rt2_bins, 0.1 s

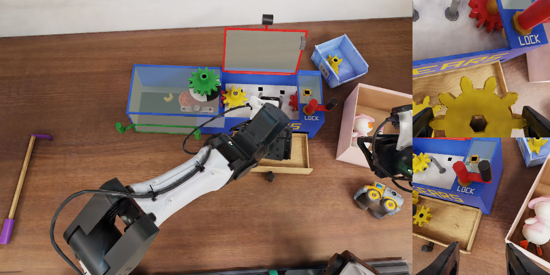R 271 -320 217, 68 29 -67, 20 -96 -22, 38. L 323 -142 136, 45 -51 -73, -33 -86 40, 69. Camera 28 23 885, 37 -1 -93, -5 -100 -1

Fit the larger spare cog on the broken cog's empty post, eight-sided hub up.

0 128 137 125 142 134 129 158 127 134 131 114 131 131 113
